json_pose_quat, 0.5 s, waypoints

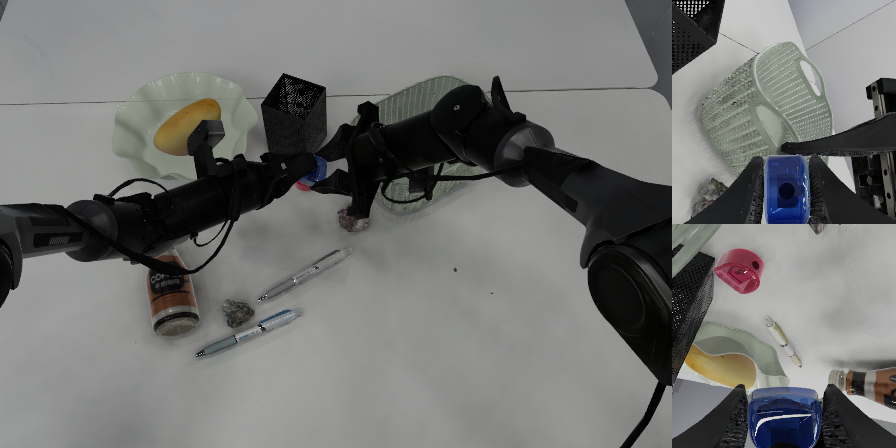R 439 3 122, 23 68 -69, -97 10 -23, 35. L 443 35 131, 58 -77 -26, -27 -49 83, 20. Camera 22 -14 695, 51 0 -86, 1 -100 0
{"right": {"position": [0.439, 0.003, 0.122], "rotation": [0.352, -0.648, 0.652, 0.174], "gripper": 0.035}, "left": {"position": [0.443, 0.035, 0.131], "rotation": [0.505, 0.793, 0.043, 0.339], "gripper": 0.020}}

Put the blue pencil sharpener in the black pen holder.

{"right": {"position": [0.439, 0.002, 0.123], "rotation": [0.354, -0.648, 0.651, 0.175], "gripper": 0.048}, "left": {"position": [0.441, 0.036, 0.131], "rotation": [0.506, 0.794, 0.042, 0.334], "gripper": 0.009}}
